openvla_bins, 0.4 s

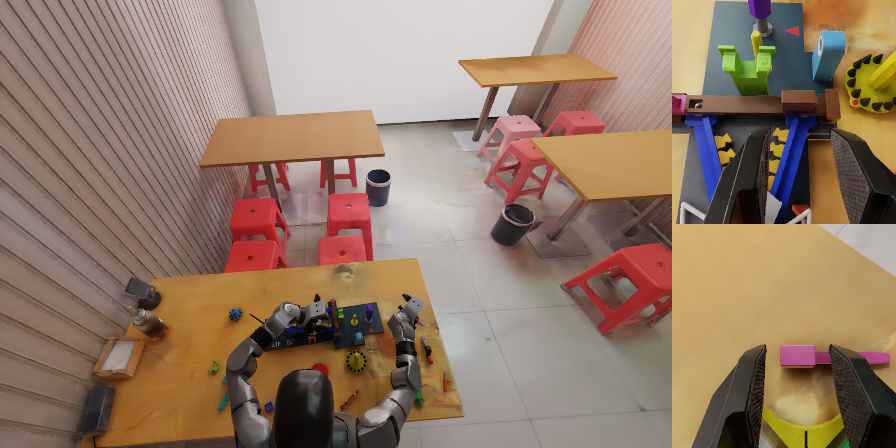R 291 345 1102, 50 9 86, 71 54 -46, 34. L -31 344 992, 74 39 55, 14 71 -69, 32. Camera 1085, -3 -67 -74

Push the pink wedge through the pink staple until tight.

128 128 127 128 127 129 20 128 128 128 128 128 128 97
